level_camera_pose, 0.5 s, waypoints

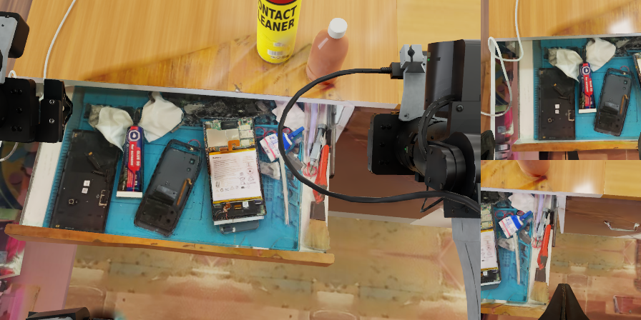R 191 546 217, 0 89 46, 100 1 0, 0. L -261 517 247, 6 89 46, 99 -1 -10, 98. Camera 823, 0 95 32, 100 0 0
R548636304500589546600501500000 L435629312506589546599499490098

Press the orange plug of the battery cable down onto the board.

R531647311500587549600501499000
